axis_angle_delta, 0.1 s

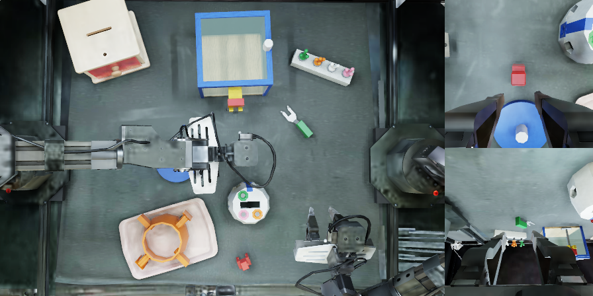R -102 -222 116, 73 3 -68, -2 100 2, 34. L 18 22 92, 1 -21 -98, -100 -7 0, 34. Camera 0 -2 870, 5 0 -100, 1 -100 0

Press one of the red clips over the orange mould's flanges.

right position: 0.1 -0.1 -0.1; rotation: -0.44 -0.89 0.16 0.3; gripper: 3.4
left position: 0.0 0.0 0.0; rotation: -0.43 0.56 0.70 0.1; gripper: 3.5
